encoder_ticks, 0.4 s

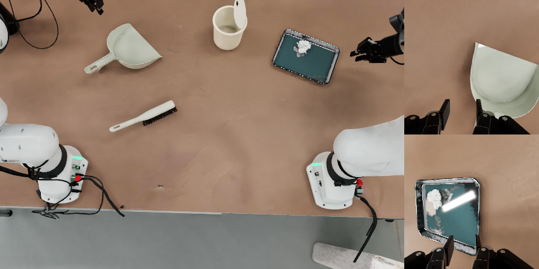R joints -10 4 -17 -142 46 130 -41, 444 -625 131, 18 50 -85, -29 -80 -53, 34. L joints -1 20 -9 -109 -7 123 26, 594 414 177, -10 -16 -98, -48 -86 19, 40. Camera -190 -8 1175, 27 -1 -96, 2 -100 1
1938,2096,1852,437,2572,3530,1580,34,2042,2276,1942,808,1965,3447,2339,40

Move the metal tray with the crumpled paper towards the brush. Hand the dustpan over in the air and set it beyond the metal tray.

1928,2190,1858,454,2678,3551,1481,34,2035,2359,1924,834,1959,3493,2389,40
